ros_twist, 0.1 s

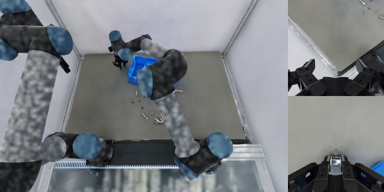R 626 213 28, 0 0 -100, 54 -84 0, 19. L 314 409 415, 1 -2 -100, -64 -77 1, 85. Camera -150 12 967, 48 3 -88, 0 -100 -4

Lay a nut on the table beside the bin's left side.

right_twist: {linear: {x: 0.000, y: 0.000, z: 0.000}, angular: {x: 0.00, y: 0.00, z: 0.00}}
right_gripper: {position: 0.004}
left_twist: {linear: {x: 0.000, y: 0.000, z: 0.000}, angular: {x: 0.00, y: 0.00, z: 0.00}}
left_gripper: {position: 0.085}
